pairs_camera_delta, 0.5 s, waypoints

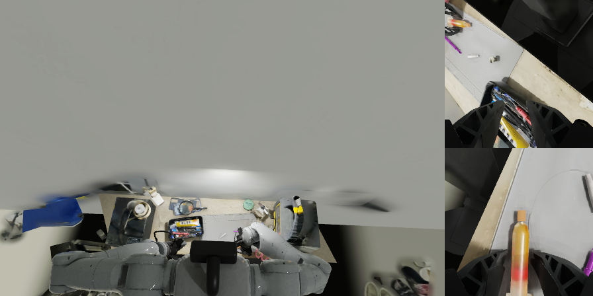R 104 546 1382, -23 55 80, -34 -82 46, 33. L -205 508 1280, 43 22 88, -73 66 19, 25. Camera 1485, 1 -50 -87

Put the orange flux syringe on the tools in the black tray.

R: position x=+0 y=-8 z=-13 rotation rx=+0.0 ry=-0.2 rz=-0.4 grip=-33 | L: position x=+24 y=-1 z=+9 rotation rx=-0.5 ry=-0.7 rz=-0.3 grip=+1
